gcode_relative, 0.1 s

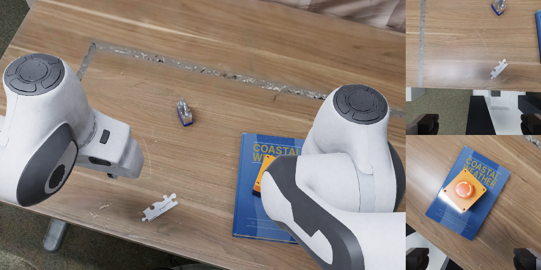R 421 -114 217, 0 0 -100, 59 -81 0, 78. L 330 271 280, 0 -1 -100, 0 -100 1, 75. Camera 71 8 1038, 43 11 -90, 24 -97 0

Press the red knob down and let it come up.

M2
